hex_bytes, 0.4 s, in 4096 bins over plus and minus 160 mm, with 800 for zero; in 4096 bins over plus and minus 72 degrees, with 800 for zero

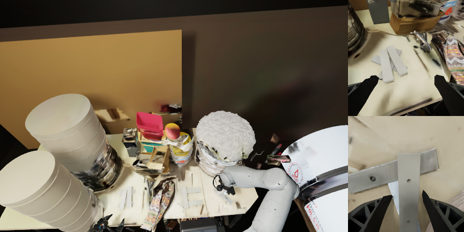R 311 1240 491, 6 99 9, -49 -5 87, 48. L -365 1101 284, 23 59 78, 96 0 -28, 82. Camera 1275, -2 71 70, 100 3 0

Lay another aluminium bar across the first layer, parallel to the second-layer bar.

7FE80C87E80080080068F800800800800800800000
